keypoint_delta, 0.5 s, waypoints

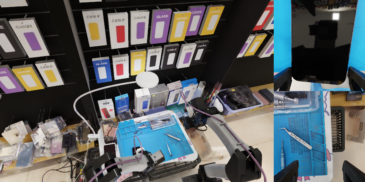R 316 832 489, -8 94 32, 98 1 21, 54. L 25 980 287, -10 97 23, 97 5 24, 71. Camera 1000, 0 74 68, 100 0 0

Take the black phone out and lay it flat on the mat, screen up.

R500500500504500501496500499 L556493533456496499535500514
